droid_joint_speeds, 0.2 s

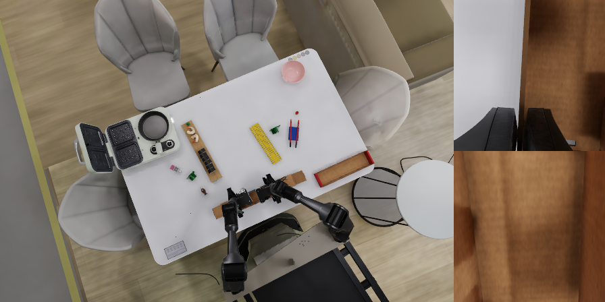R joints 34 113 -78 1 53 -53, 319 -69 15, 3 8 -100, 100 -4 2, 67. L joints -21 108 -72 -17 49 80, 351 111 53, 9 -25 -96, -99 3 -10, 2. Camera 401 135 1497, 13 -5 -99, -42 -91 -1

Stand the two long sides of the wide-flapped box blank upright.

[0.00, 0.02, -0.03, 0.00, 0.02, 0.00, 0.22, 0.07, 0.18, -0.36, -0.04, 0.43, 0.01, 0.81]
